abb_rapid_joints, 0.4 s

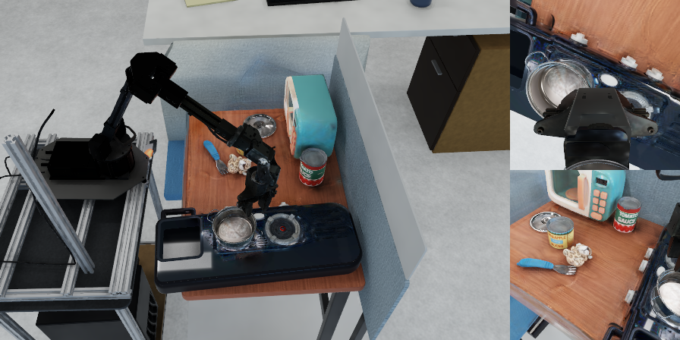R joints -21 28 -1 -5 66 -137, 341 -151 102, -13 -9 -99, 87 47 -15, 32. Camera 323 -728 949, 2 63 -78, 100 -2 1
MoveAbsJ [-21.0,28.5,-0.6,-5.5,66.4,-137.4], vmax, fine, tool0;
g_MoveTo 31.8;

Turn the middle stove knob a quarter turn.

MoveAbsJ [-12.1,30.6,-1.6,-8.5,66.2,-117.9], vmax, fine, tool0;
g_MoveTo 40.5;
